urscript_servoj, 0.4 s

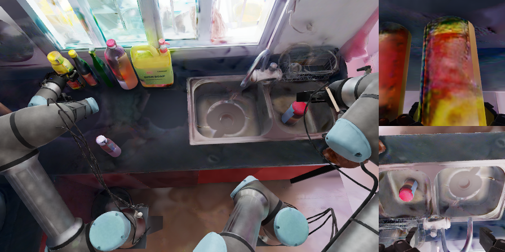R joints 45 -126 111 -94 -70 -41, 373 -360 412, 46 2 -89, 1 100 3, 87. L joints 113 -40 93 -211 -110 8, 750 657 125, 93 2 -36, -2 100 -1, 87. Camera 38 22 987, 40 1 -92, -2 -100 -2
servoj([0.7872, -2.1978, 1.9365, -1.6434, -1.2299, -0.7109]) # right
rq_move(1) # right
servoj([1.9674, -0.6979, 1.6311, -3.6871, -1.9219, 0.1343]) # left
rq_move(1) # left

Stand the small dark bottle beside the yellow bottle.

servoj([1.9878, -0.7590, 1.7257, -3.7117, -1.9399, 0.1443]) # left
rq_move(0) # left
